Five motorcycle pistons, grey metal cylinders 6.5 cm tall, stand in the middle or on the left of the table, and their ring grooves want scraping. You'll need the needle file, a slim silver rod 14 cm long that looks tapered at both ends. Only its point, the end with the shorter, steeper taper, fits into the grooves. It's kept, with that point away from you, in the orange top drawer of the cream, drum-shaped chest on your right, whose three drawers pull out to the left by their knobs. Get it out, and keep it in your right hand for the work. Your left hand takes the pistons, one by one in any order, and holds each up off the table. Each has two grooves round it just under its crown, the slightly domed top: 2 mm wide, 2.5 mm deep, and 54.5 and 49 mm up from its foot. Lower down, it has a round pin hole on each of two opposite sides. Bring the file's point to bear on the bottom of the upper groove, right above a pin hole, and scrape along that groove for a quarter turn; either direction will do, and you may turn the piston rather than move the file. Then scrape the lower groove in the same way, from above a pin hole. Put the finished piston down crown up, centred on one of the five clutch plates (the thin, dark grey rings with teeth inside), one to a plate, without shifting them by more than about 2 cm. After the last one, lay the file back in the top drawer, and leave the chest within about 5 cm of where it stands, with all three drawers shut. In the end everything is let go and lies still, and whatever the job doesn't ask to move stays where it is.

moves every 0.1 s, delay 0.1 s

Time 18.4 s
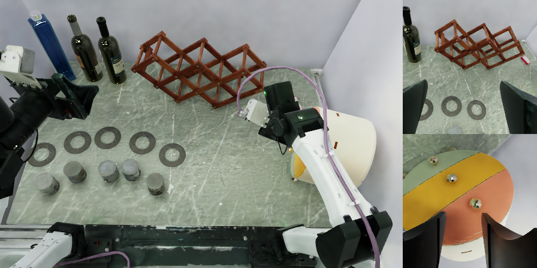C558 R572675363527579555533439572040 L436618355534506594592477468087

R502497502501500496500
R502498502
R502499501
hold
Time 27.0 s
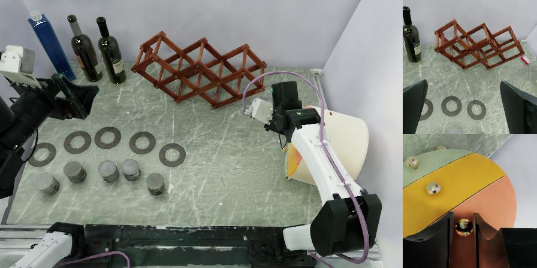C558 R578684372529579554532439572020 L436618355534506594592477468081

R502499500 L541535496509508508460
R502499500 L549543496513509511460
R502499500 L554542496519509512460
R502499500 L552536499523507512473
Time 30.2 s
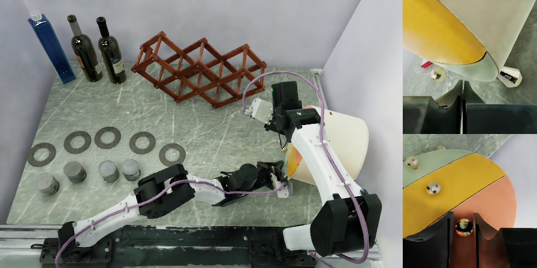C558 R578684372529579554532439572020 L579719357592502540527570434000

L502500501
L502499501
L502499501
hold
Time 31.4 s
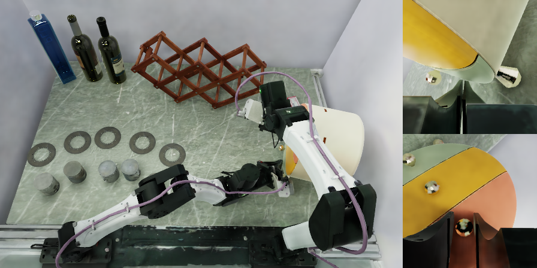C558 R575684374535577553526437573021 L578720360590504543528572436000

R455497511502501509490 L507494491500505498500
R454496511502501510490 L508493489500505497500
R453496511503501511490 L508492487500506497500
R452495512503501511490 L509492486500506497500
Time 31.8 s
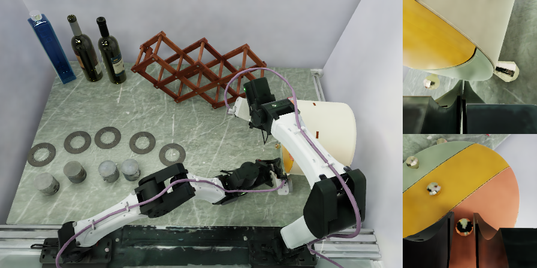C558 R568684377537576553525437574015 L577721361589505544528572436000

R454498510502501511491 L508491487500505497500
R467522496490502507500 L502494497
R474541488482502504500 L496496508500497498500
R500500500500500500500 L500500500500500500500
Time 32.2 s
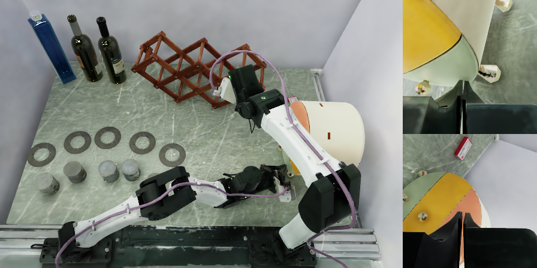C558 R555673386531567567529426561000 L581720355593503537523571434000

R500500500
R503500497
R499516491492499501500
R497531489486498501500
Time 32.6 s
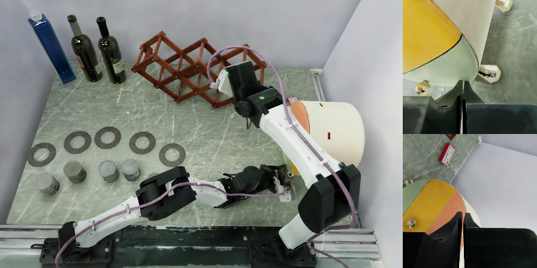C558 R554666389533557575528418550000 L581720355593503537524571434000

R496535488484498501500
R496536487483497502500
R496537487483497502500
R495536487483497502500
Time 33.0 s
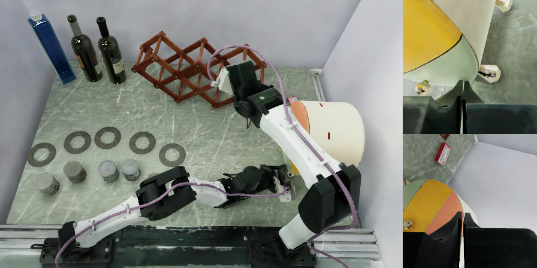C558 R554665390533556576528417549000 L581720355593503537524571434000

R496535487484498502500
R497530487485498501500
R499522488488498501500
R501514489491498500500
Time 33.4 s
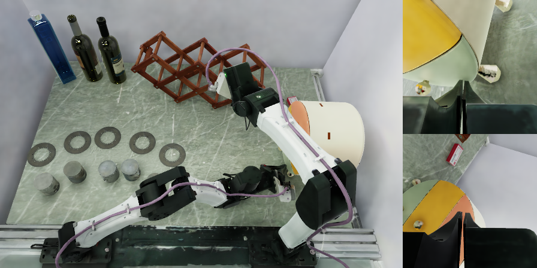C558 R553671389532563571529422556000 L581720355593503537524571434000

R502508492494499500500
R502504495497500499500
R503501497
R503500499
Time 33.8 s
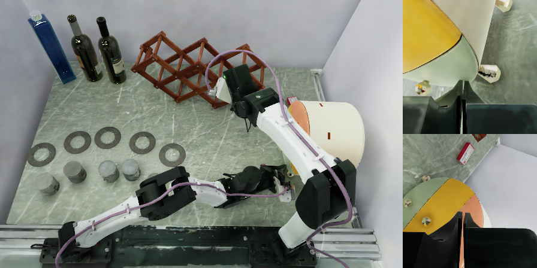C558 R553674387530568567529426561000 L581720355593503537524571434000

R502499500
R502498500
R501497501
R501497501
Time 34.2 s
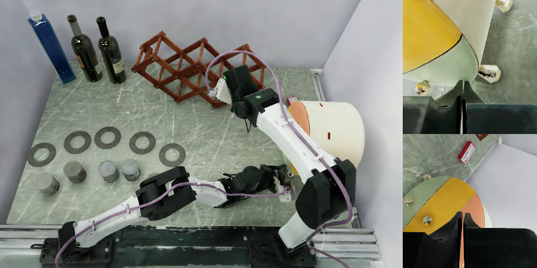C558 R553675386530568567528427562000 L581720355593503537524571434000

R501497501
R501497501
R501497501
R501497501
R501497501
R503491499503506503540 L489495496496500498536
R505485498505512506540 L478491492491500497536
R509473495507522512540 L467486489483500495530
R511462494510531516540 L463471491477499492500
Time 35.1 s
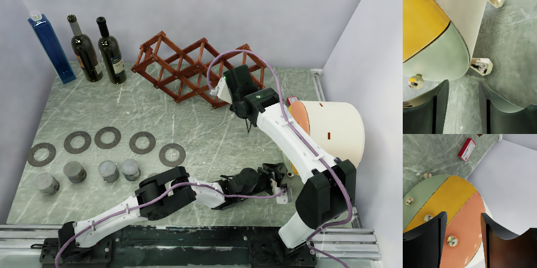C558 R554673386533568566533426559040 L578723352594505535522569431035

R516459492512538520538 L470462499471498489500
R520464486511542521524 L478458505466497486500
R529473480510544521500 L484460515459495485500
R534477477510545520500 L486469519453495487500
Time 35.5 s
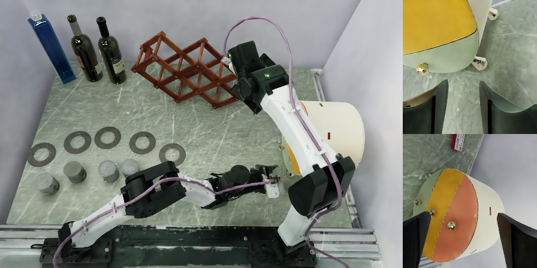C558 R558659387541565564563429532080 L572714348595504531526547416036

R541483475511545519500 L487476519447496489500
R545486474512544518500 L490478517444497489500
R548490474513544517500 L492473516442497488500
R549491475514543516500 L493468516441497487500
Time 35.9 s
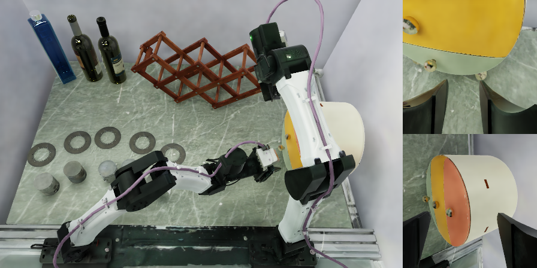C558 R571652382553567552581443490080 L570707354595506531531502405036

R547493478517543515500 L493465515441498487500
R546496480518542515500 L493464515441498487500
R542503483519542514500 L493465514441498487500
R540507486520542514500 L493465513441498487500
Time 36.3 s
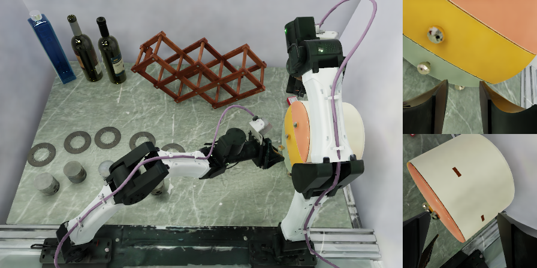C558 R587650377563568538575460447080 L570699359596508528528450418036

R534516489521543512500 L493466513441498487500
R530524491521543511500 L493468514441498488500
R524531493519540510500 L493472515444498489500
R522529495521538507500 L493477515446498490500
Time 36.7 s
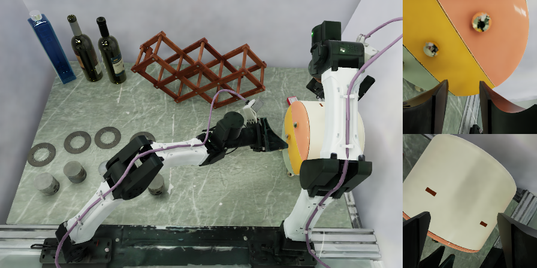C558 R600655373568570522549479415080 L570688362597506523517413454036

R518517497520531504500 L494487514454498493500
R514509497519525502500 L495496512462498496500
R508499499514516501500 L496506511474497500500
R504496498509510500500 L496513510482497503500
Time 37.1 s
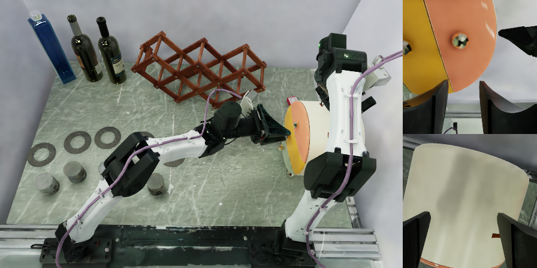C558 R606664372568572511522495403080 L570679364598503519505401490036

R502494498505505499500 L496517511488496504500
R501494497503503499500 L496518512492496505500
R501494496 L496517512494496505500
R501494496 L496517512495496505500
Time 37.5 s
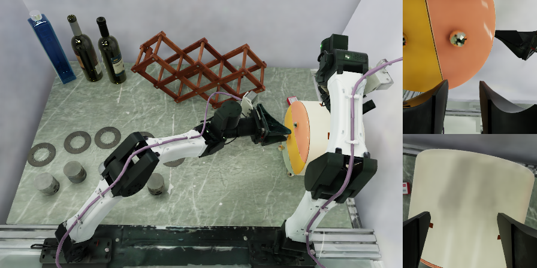C558 R606664373569572511516500401080 L570678363598504518504400499036

R501494495 L496516512496496505500
R500495496 L497513509497496503500
R500496496 L499508506499497502500
R500497497 L500503502
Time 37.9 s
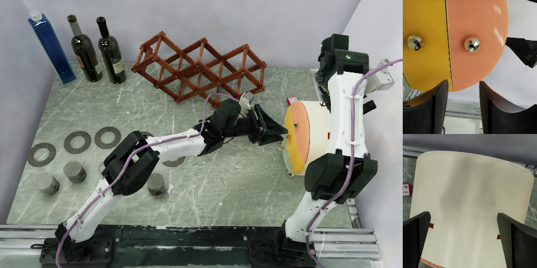C558 R607663372569571511515501401080 L569682366598508520508400503036

R500499498
hold
L501501498
L501501498
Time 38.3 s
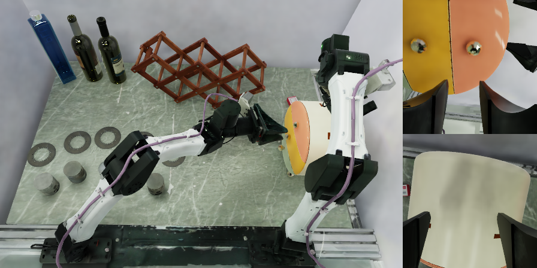C558 R607663372569571511515501401080 L568682367597509522508400503036

L500501498
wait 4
R500504501
R501510501
R502515501499499500500
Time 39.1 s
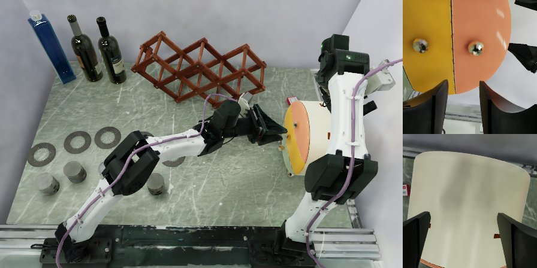C558 R607663372569571511515501401080 L568683367597509522509400504036

R503520501
R503522502 L500498500
R504523503 L500498500
R503517503 L501498500
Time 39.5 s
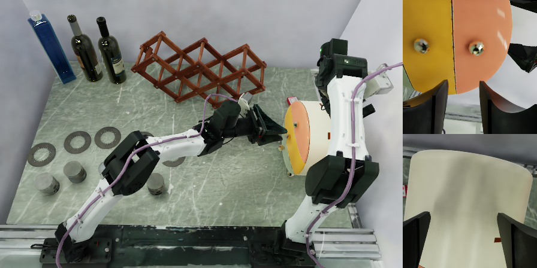C558 R607666371570571511515501401080 L568683367597509522509400503036

R502512503
R501509502
R501509501
R501510501
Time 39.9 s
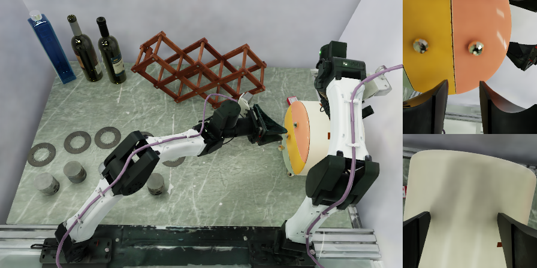C558 R607668372570571511515501401080 L568683367597509522509400503036

R501510500
R500509501
R500509501
R499508502
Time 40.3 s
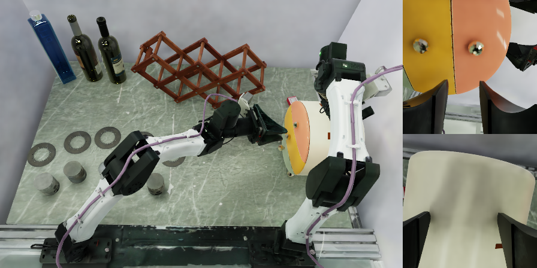C558 R608668371570570512515501401080 L568683367597509522509400503036

R499508502
R499508502
R499508502
R499508502
R499508502
R499508502
R499508502
R499508502
R499508502
R499508502
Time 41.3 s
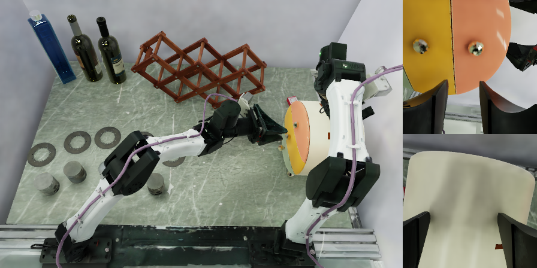C558 R608668371571570512516501401080 L568683367597509522509400503036

R499508502
R499508502
R499508502
R498510499
R499512496
R498512492498500502500
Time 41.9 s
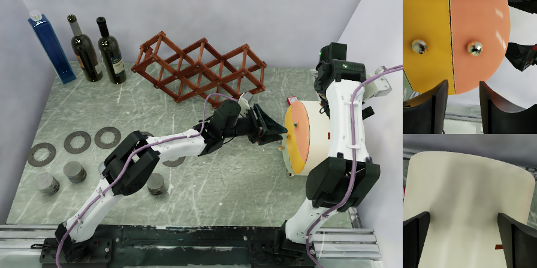C558 R608668371571569512516501401080 L568683367597509522508400503036

R497512489497500503500
R496512486496500504500
R496512483495499504500
R495512480494499505500
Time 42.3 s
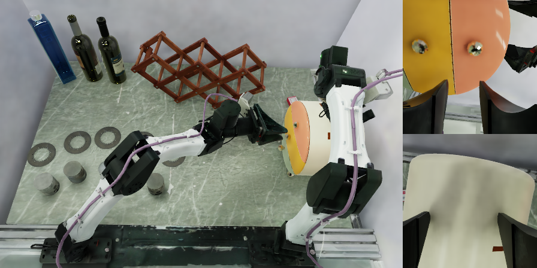C558 R608668370572568515515505401081 L568683367597509522508400503036

R494512477493499505500
R494511476491499505500
R493511474490499504500
R493511475489499504500
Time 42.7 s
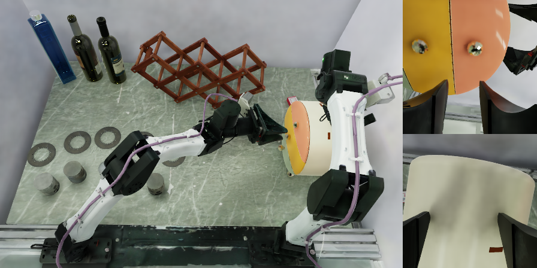C558 R609668369572567517515509402081 L568683367597509522508400503036

R493511476489499504500
R493511477488498504500
R493511477487498504500
R494511478487498504500
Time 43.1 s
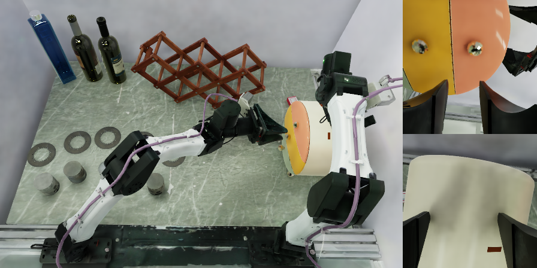C558 R609668368572567518515511402081 L568683367597509522508400503036

R494511478487498504500
R494511478487498504500
R494511478487498504500
R494510479487498504500
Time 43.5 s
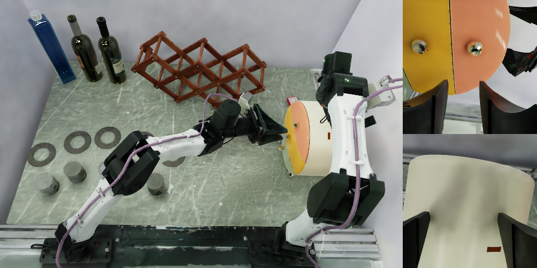C558 R609668368572567518515511402081 L568683367597509522508400503036

R494510479487498503500
R494510479487498503500
R494510479487498503500
R494510479487498503500
R494510479487498503500
R494510479487498503500
R494510479487498503500
R494510479487498503500
R500500500500500500500
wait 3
R500502500497500501500 L506497507500498500500
R501503501495499501500 L513494515500496500500
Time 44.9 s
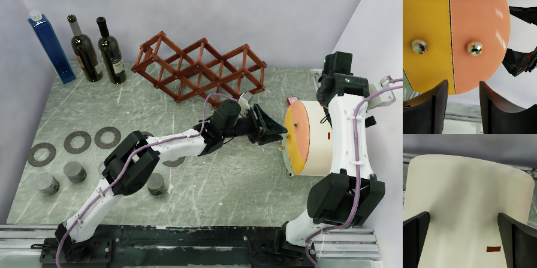C558 R609668368572567518514512402081 L569682367597509522508400503036

R501505502492499502500 L518493520500495500500
R501506503490499502500 L518499521498494502500
R501508503489499502500 L511507514497496504500
R501509504489499502500 L505513507496497505500
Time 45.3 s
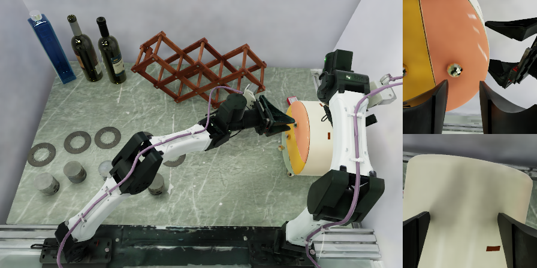C558 R609668368571569516515508401081 L574677373596504526504400499036

R501510503491499502500 L501514501496499505500
R501510503493499502500 L501511499496499504500
R501511503494500502500 L501509499497500503500
R501511503494500502500 L501508499498500502500
